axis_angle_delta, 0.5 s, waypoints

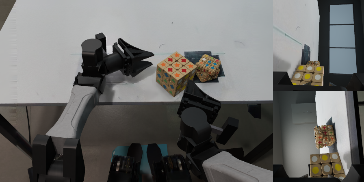R 524 -110 72, 92 -37 -10, -8 9 -99, 42. L 630 1 86, 51 -85 -8, 2 -8 100, 40. Camera 110 48 629, 59 0 -81, -2 -100 -1

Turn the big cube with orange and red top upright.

right position: 2.2 1.3 -2.1; rotation: -0.64 0.70 0.30 1.7; gripper: 4.1
left position: -0.3 -3.2 -4.1; rotation: -0.04 1.00 0.08 4.8; gripper: 4.0
